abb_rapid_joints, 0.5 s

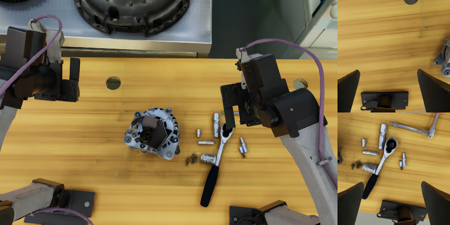R joints 27 80 88 -73 7 10, 254 -196 238, 42 8 -90, 26 -96 3, 86. L joints -8 76 88 -73 -4 -7, 267 279 254, 48 -1 -88, -1 -100 1, 86. Camera 1 -24 956, 32 3 -95, 10 -100 0
T_ROB_R: MoveAbsJ [27.1,79.8,88.0,-73.3,6.7,9.8], vmax, fine, tool0;
T_ROB_R: g_MoveTo 85.7;
T_ROB_L: MoveAbsJ [-7.9,75.8,87.7,-73.2,-3.5,-6.9], vmax, fine, tool0;
T_ROB_L: g_MoveTo 86.4;

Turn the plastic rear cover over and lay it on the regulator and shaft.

T_ROB_R: MoveAbsJ [23.1,78.3,86.2,-73.9,3.7,7.2], vmax, fine, tool0;
T_ROB_R: g_MoveTo 86.5;
T_ROB_L: g_MoveTo 87.0;
